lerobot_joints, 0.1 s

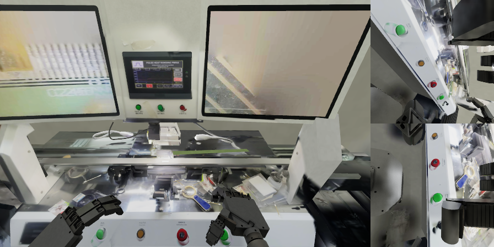R joints -115 103 -156 125 94 56 55, 388 -112 173, 6 43 -90, -87 46 16, 124, tips -60 -28 152, -102 -169 146, -78 -190 142, -6 -90 64. L joints -71 -115 -144 97 -112 -108 -71, 341 253 181, 22 -52 -82, 91 -20 37, 122, tips -61 50 146, -91 187 128, -71 215 121, -11 105 32. Torso joints 32. Base. Camera 50 1 743, 87 -1 -50, -1 -100 0
{"right_j1.pos": -114.8, "right_j2.pos": 103.5, "right_j3.pos": -156.4, "right_j4.pos": 124.9, "right_j5.pos": 94.3, "right_j6.pos": 55.7, "right_j7.pos": 54.7, "right_grip.pos": 100, "right_thumb_x.pos": -60.4, "right_thumb_y.pos": -28.2, "right_thumb_z.pos": 151.9, "right_index_x.pos": -102.5, "right_index_y.pos": -169.0, "right_index_z.pos": 146.1, "right_middle_x.pos": -78.2, "right_middle_y.pos": -189.7, "right_middle_z.pos": 142.4, "right_ring_x.pos": -5.7, "right_ring_y.pos": -90.0, "right_ring_z.pos": 63.6, "left_j1.pos": -70.5, "left_j2.pos": -114.8, "left_j3.pos": -144.4, "left_j4.pos": 96.7, "left_j5.pos": -112.4, "left_j6.pos": -107.8, "left_j7.pos": -70.7, "left_grip.pos": 95, "left_thumb_x.pos": -61.2, "left_thumb_y.pos": 50.2, "left_thumb_z.pos": 145.9, "left_index_x.pos": -91.5, "left_index_y.pos": 186.8, "left_index_z.pos": 127.7, "left_middle_x.pos": -71.1, "left_middle_y.pos": 214.8, "left_middle_z.pos": 121.3, "left_ring_x.pos": -11.0, "left_ring_y.pos": 104.6, "left_ring_z.pos": 32.0, "t1.pos": 32.1, "forward.pos": 0.0, "left.pos": 0.0, "turn_left.pos": 0.0}

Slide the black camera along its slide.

{"right_j1.pos": -114.8, "right_j2.pos": 103.5, "right_j3.pos": -156.4, "right_j4.pos": 124.9, "right_j5.pos": 94.3, "right_j6.pos": 55.7, "right_j7.pos": 54.7, "right_grip.pos": 100, "right_thumb_x.pos": -60.4, "right_thumb_y.pos": -28.4, "right_thumb_z.pos": 151.9, "right_index_x.pos": -102.9, "right_index_y.pos": -169.6, "right_index_z.pos": 146.0, "right_middle_x.pos": -78.7, "right_middle_y.pos": -190.3, "right_middle_z.pos": 142.2, "right_ring_x.pos": -5.6, "right_ring_y.pos": -90.0, "right_ring_z.pos": 63.9, "left_j1.pos": -70.5, "left_j2.pos": -114.8, "left_j3.pos": -144.4, "left_j4.pos": 96.7, "left_j5.pos": -112.4, "left_j6.pos": -107.8, "left_j7.pos": -70.7, "left_grip.pos": 96, "left_thumb_x.pos": -61.1, "left_thumb_y.pos": 50.2, "left_thumb_z.pos": 145.9, "left_index_x.pos": -91.8, "left_index_y.pos": 187.3, "left_index_z.pos": 127.6, "left_middle_x.pos": -71.3, "left_middle_y.pos": 215.2, "left_middle_z.pos": 121.1, "left_ring_x.pos": -11.0, "left_ring_y.pos": 104.6, "left_ring_z.pos": 32.2, "t1.pos": 32.1, "forward.pos": 10.2, "left.pos": -0.5, "turn_left.pos": 0.0}
